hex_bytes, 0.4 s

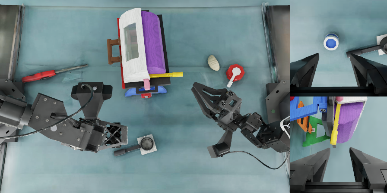R 139 643 190, -79 1 61, -2 -100 0, 30. L -118 680 73, 0 99 11, 100 -1 2, 48. Camera 783, 0 97 26, 100 0 0

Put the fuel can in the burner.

8008008008008008008977CE7B88847F672F8163B2
